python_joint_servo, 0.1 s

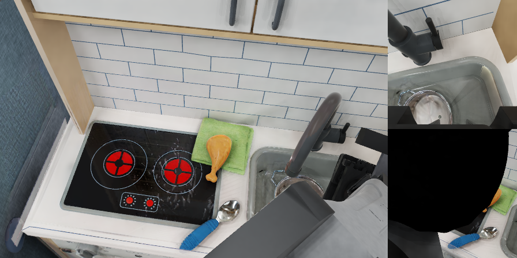R joints -47 130 88 -18 -28 -25, 382 -321 62, 64 -1 -77, -19 -97 -14, 39. Camera 95 -108 679, 55 8 -83, 15 -99 0
arm.servo_j([-0.823, 2.264, 1.542, -0.320, -0.482, -0.442])
arm.gripper.move(0.039)

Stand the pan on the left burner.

arm.servo_j([-0.809, 2.360, 1.593, -0.337, -0.488, -0.444])
arm.gripper.move(0.038)
